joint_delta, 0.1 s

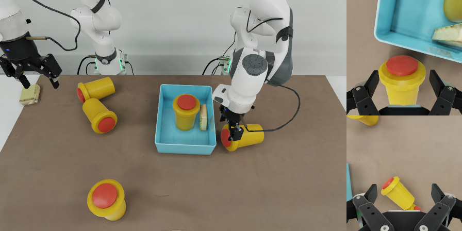R joints -2 4 0 -84 3 96 3, 611 -406 371, 14 6 -99, -6 -100 -7, 88. L joints -29 17 7 -102 -4 119 60, 597 197 116, -1 -3 -100, -97 -23 2, 88. Camera 1077 -23 868, -59 1 -81, 0 100 1

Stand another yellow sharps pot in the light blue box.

L503521498466493562509500
